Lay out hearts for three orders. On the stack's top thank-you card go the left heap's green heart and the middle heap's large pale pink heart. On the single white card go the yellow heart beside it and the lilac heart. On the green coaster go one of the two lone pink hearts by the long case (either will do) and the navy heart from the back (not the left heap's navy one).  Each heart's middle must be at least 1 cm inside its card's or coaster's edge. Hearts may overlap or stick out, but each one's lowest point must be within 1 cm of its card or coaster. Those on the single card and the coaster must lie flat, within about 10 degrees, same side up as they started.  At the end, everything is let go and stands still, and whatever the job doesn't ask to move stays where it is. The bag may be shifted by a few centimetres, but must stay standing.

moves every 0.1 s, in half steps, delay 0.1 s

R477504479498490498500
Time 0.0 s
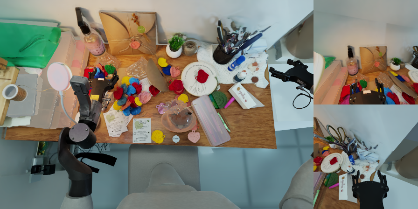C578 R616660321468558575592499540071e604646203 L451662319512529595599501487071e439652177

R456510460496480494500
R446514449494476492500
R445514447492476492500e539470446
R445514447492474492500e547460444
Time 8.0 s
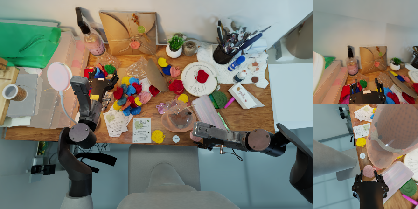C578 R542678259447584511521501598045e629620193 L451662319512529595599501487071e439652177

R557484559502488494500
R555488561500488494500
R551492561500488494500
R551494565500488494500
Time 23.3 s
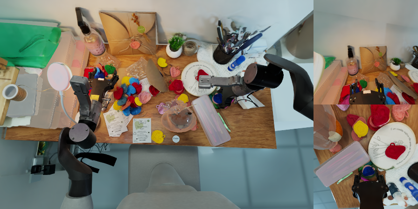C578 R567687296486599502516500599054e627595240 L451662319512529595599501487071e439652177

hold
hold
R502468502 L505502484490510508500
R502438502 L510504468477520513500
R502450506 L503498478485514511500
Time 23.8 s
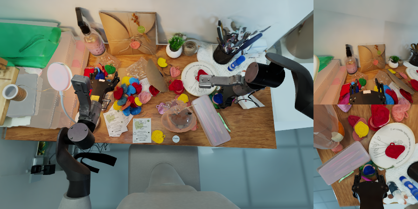C578 R567684296486599501516501599054e628593240 L453664317516535592598502482071e437651177

R518456503 L503496480487514511500
R534448496 L509502472481518513500
R530452501 L505496480485514511500
R534456500 L505496480485514511500
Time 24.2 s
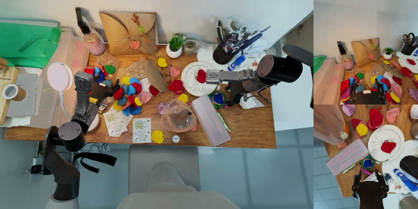C578 R571674296486599501516501599054e630589236 L454664312522548585595507471071e428648179

R544452496 L507500474481518513500
R544458500 L505494478485516511500
R522478501 L505496476483518513500
R506494498 L508500468477522515500
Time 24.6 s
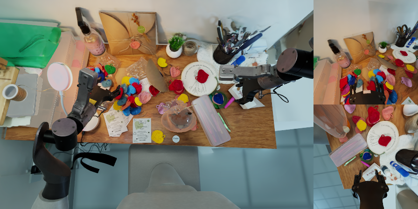C578 R578666296486599502516500599054e633586231 L456665306528562574590510457071e418644184

L510498464475526519500
L512498465475526519500
L512498465477526519500
L512500465475526519500
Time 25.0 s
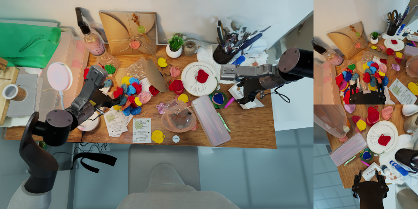C578 R578666295486599502516500599054e633585231 L458666299531576557581510442071e406637193

Re500486502 L510500464475526519500e385354591
Re500484504 L496506462471526525500e401338599
R500498504 L492508464471526527500e435348601
L491502472477524525500
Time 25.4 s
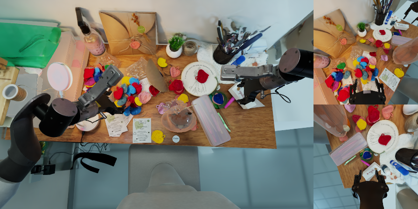C578 R578666295486599502516500599054e633584231 L462667290532588535568505427071e390615208

L503500470477526521500
L508502466475528521500e502394588
L518506455485534511500e499416552
L529508443496540502500e495438516
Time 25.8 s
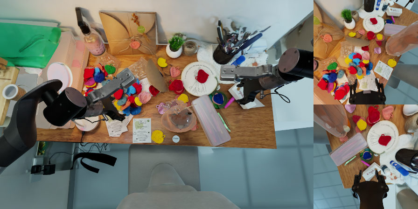C578 R578666295486599502516500599054e633584231 L466669282527595515551499414071e386598222

L518504461502526498500
L524508461502522494500
Re500486502 L538512454502530490500
Re500484502 L532512458500524492500
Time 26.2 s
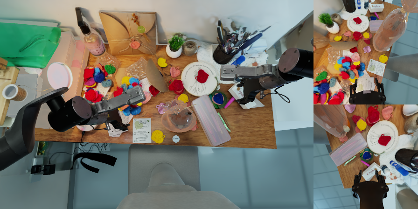C578 R578666295485599502516501599054e633583231 L472670273534593511532499405071e386592223

R504496502 L530512459502522492500
L540514452502530490500
L530514455498524492500
L534512464500524492500
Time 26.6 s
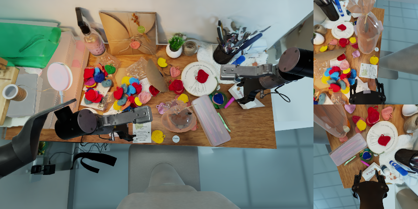C578 R578666295486599502516500599054e633582232 L478672265541591506515500401071e386592224

L544514460502532490500
L562518459500534500494
L561518471499528512494
L557512483501524512495
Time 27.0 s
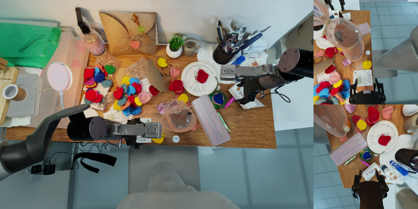C578 R578666295486599502516500599054e633582232 L487675259542591499497500400068e389595229

L542516492502516510500
L528522495500508508500
Re498488502 L522522497500504506500
Re498486502 L516520495500504506500
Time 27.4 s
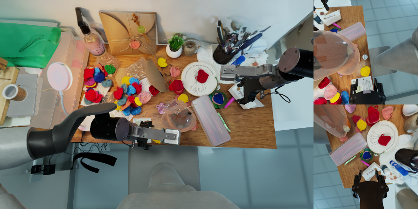C578 R578666295486599502516501599054e633581232 L494678258536593496487501401065e396598242

L514516495500504506500
L510514496
R498502498 L508512498
L508512498500502504500e515494521
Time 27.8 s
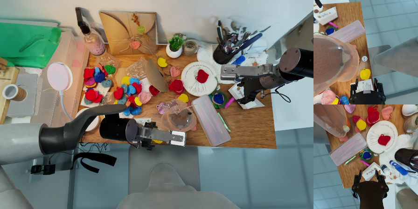C578 R578666295486599502516500599054e633580232 L497681258533594496486500401065e401600246

L508512498e519490525
L508510500502502504500
L504506500
hold
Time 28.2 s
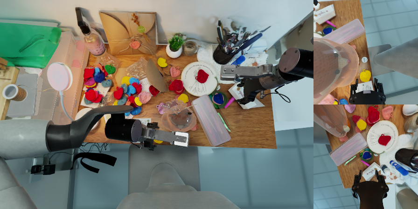C578 R578666295486599502516500599054e633580232 L499683257531595496485501401065e403600249

hold
hold
L502506500500496502500
L506510502500490504500
L510508502500488504500
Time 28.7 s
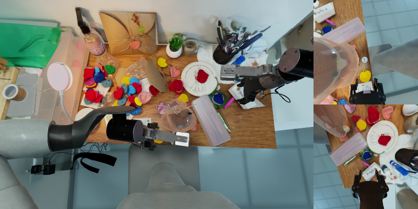C578 R578666295486599502516500599054e633580232 L499684257529596497487500401065e404601249

L512508503500488504494
L512510503500486504494e517518511
L510508500500488504500e515510511
L504510502502494502500
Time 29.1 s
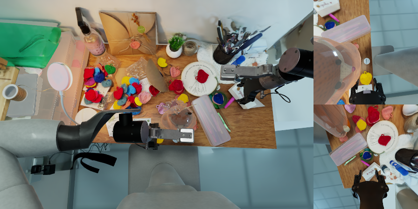C578 R578666295486599502516500599054e633580232 L501686258526596499497500400060e407605250

L504512502
L504512500e507486512
L504512500e509478516
L500510506
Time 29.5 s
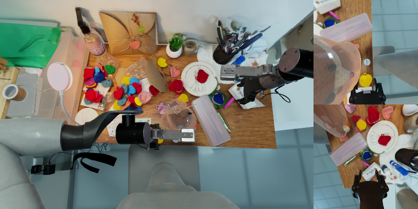C578 R578666295486599502516500599054e633580232 L501688257526596499499500400059e408606252

L500508504
L500508502
L502508502e509478514
L500508500e511474519
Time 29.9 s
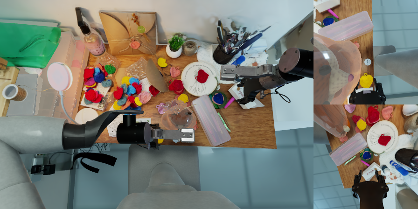C578 R578666295486599502516500599054e633580232 L501690258526597500499500400059e409604253

L498506506
L500506504
L500500500
L500500500
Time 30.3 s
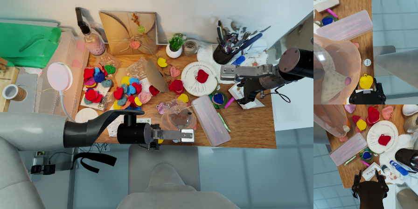C578 R578666295486599502516500599054e633580232 L502691258526596500498501400059e410601255

L500498500
hold
L500498500500500500494
L500498500500500500494
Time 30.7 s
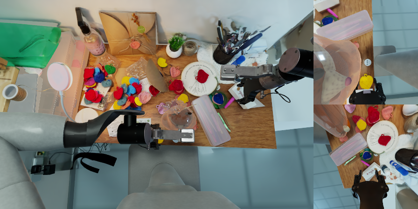C578 R578666295486599502516500599054e633580232 L501691258526597500498501400059e410601255

L500498500500500500488
L500500500500500500488
L500500500500500500488
L500500500500500500488
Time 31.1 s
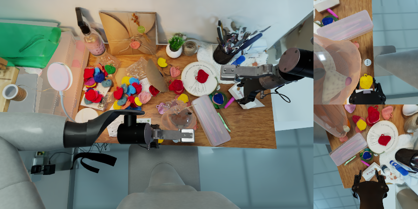C578 R578666295486599502516500599054e633580232 L501691258526597500498501400051e410601255

L500500500500500500494
L500500500500500500494
L492478500500500494494
L484458499498498490504
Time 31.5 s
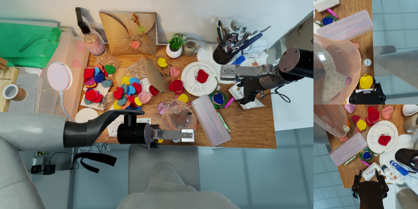C578 R578666295486599502516500599054e633580232 L501690257527596499498500400051e408600253

L456462504500488496500
L438476507502480502500
L440484505502478504500e456470460
L450492506500482504500e470472468
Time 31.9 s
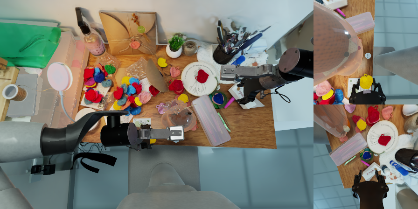C578 R578666295486599502516500599054e633580232 L491684257528596502510500400051e400595246

L458500506502486504500
L464504502500486502500
L470504497500490502500
L482510497e496486496
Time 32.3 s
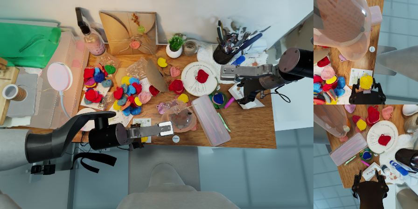C578 R578666295486599502516500599054e633580232 L484684258526597505517501402051e395593242

L494516498e504486508
L498516502
L500516504
L500516504
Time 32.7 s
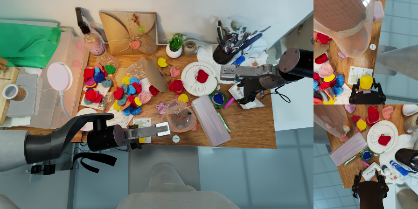C578 R578666295486599502516500599054e633580232 L483687258525597505519501402051e395591242

L500516500
L500512500e506492510
L500506500e506490508
hold
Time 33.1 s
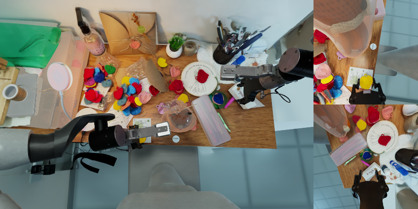C578 R578666295486599502516500599054e633580232 L483689258525597505519500402051e396591243

hold
hold
hold
L500500502500500500514
L500500500500500500508
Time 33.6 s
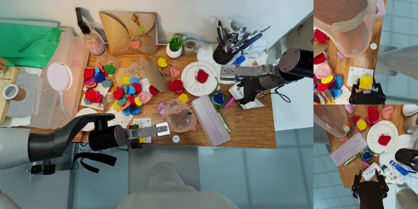C578 R578666295486599502516500599054e633580232 L483689258525597505519501402052e396591243

L500500500500500500505
hold
hold
hold
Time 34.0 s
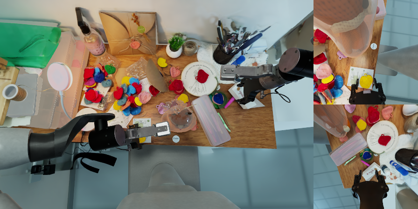C578 R578666295486599502516500599054e633580232 L483689258525597505519501402060e396590243

L504470508500500494500
L505440516500502490500
L510448543505504476500
L515472557510504466500
L509492561508502464500
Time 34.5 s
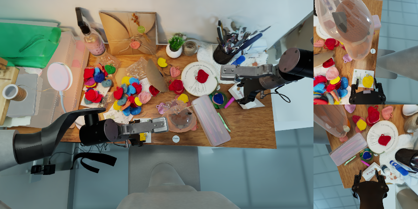C578 R578666295486599502516500599054e633580232 L486681263538592506515500401060e393586239

L511496559506504462500
L517500563503504472500
L521506561501504484500
L526502549503506488500
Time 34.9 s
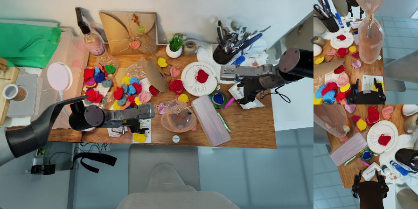C578 R578666295486599502516500599054e633580232 L489680274558581507512500401060e391587236

L524502541502506494500
L524504533
L525502531500504500500e521516527
L519502523e517516521
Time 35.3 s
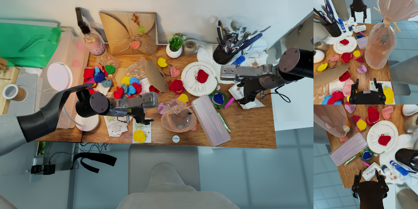C578 R578666295486599502516500599054e633580232 L494680282561579505508500400060e395588242

L515504521
L513502515500502500500
L511502515
L511500513
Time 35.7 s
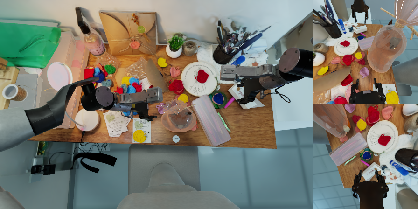C578 R578666295486599502516500599054e633580232 L497681285561579504507500400060e398590246

L511500513500502500500
L509500512
L508500510
L504500504
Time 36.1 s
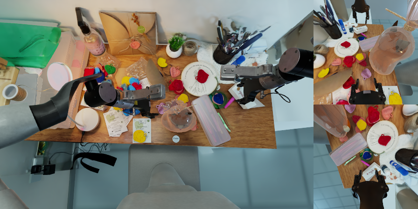C578 R578666295486599502516500599054e633580232 L499681288561579503506500400060e400590248

hold
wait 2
L506502500500504504500
L510506500502506510500
L510506502502506510500
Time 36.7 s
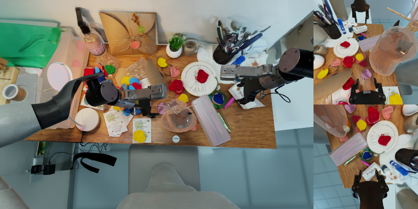C578 R578666295486599502516500599054e633580232 L500682288560580502504500400060e401590249

L510506502502506510500
L508508502501506512500
L508506500502506510500
L508508500500506510500
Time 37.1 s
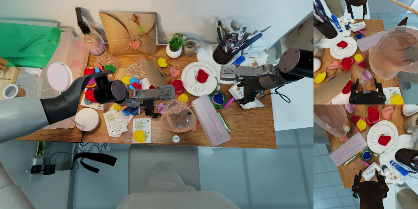C578 R578666295486599502516500599054e633580232 L502683288554584501500501400060e405590254

L508510498499506512500
L508508500502506510500
L508508500502506510500
L506510500501508514500
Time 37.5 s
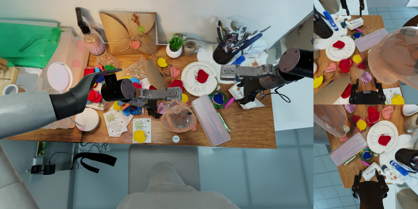C578 R578666295486599502516500599054e633580232 L504685288547588499496501400060e410589258

L508508498499508512500
L506510500500504508500
L502514502502502506500
L502514500500502506500
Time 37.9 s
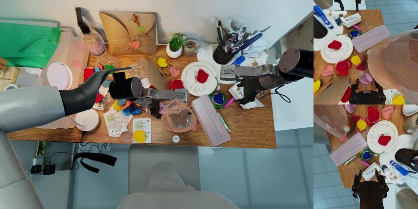C578 R578666295486599502516500599054e633580232 L506686288542591497492500400060e414588261

L500516498
L498516498
L496514498
L498510500
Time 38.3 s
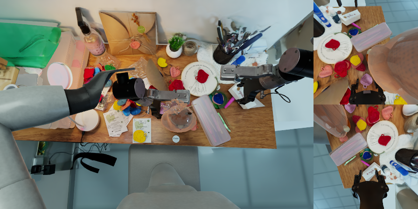C578 R578666295486599502516500599054e633580232 L506689287540591496491500400060e416589262

L498510500
L498510500
L498510498
L498510500
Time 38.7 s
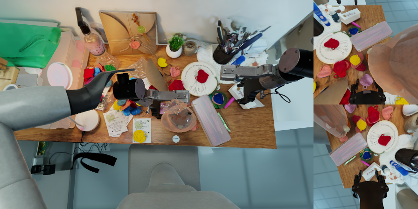C578 R578666295486599502516500599054e633580232 L506690288540591496491500400060e417590262

L498510498
L498510500
L500500500
L500500500
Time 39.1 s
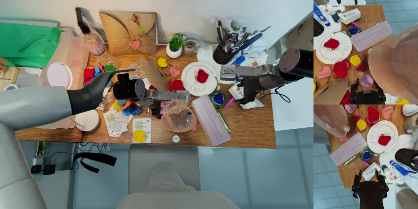C578 R578666295486599502516500599054e633580232 L506691288541591497491500400060e417590262

L498498500
hold
hold
hold
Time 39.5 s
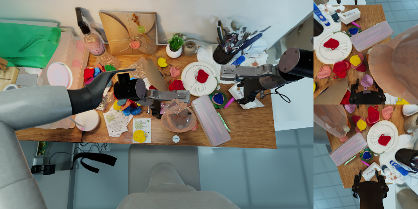C578 R578666295486599502516500599054e633580232 L506691288540591496491500400060e417590262

hold
L500498500500500498494
L500498500500500498494
L500500500500500500488
L500500500500500500488
L500500500500500500488
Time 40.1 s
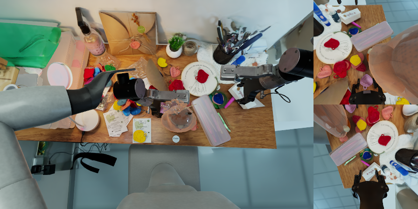C578 R578666295486599502516500599054e633580232 L506690288541591496491500400051e417590262

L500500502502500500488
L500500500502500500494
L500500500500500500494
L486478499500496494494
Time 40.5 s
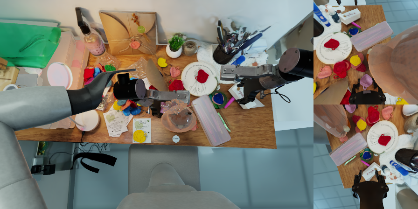C578 R578666295486599502516500599054e633580232 L506690288541591497491500400050e416590261

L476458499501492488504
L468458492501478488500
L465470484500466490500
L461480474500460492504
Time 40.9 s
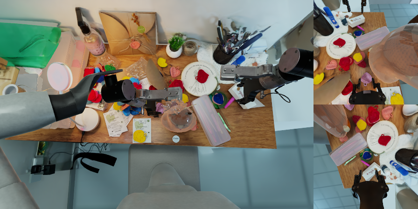C578 R578666295486599502516500599054e633580232 L501684287547588502502501400044e408589255

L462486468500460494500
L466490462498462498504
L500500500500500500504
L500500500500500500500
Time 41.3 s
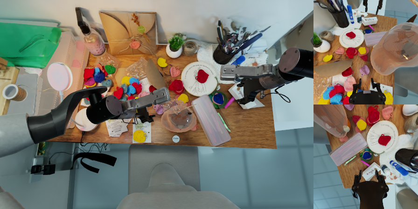C578 R578666295486599502516500599054e633580232 L495682282548587512524500403037e397591245

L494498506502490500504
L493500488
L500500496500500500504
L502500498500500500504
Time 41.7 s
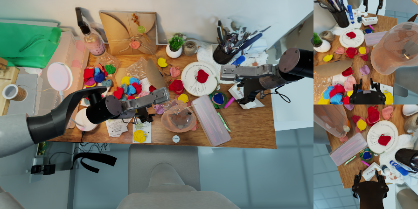C578 R578666295486599502516500599054e633580232 L494682283547587515528501404031e397591244

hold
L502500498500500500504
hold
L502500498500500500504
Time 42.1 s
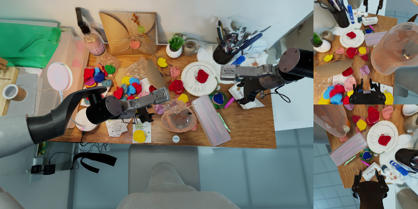C578 R578666295486599502516500599054e633580232 L494682283547587515528502404023e397591244

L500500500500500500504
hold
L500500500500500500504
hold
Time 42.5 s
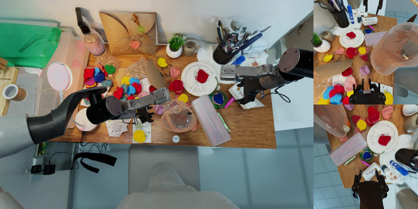C578 R578666295486599502516500599054e633580232 L494682283547587515528502404018e397591244

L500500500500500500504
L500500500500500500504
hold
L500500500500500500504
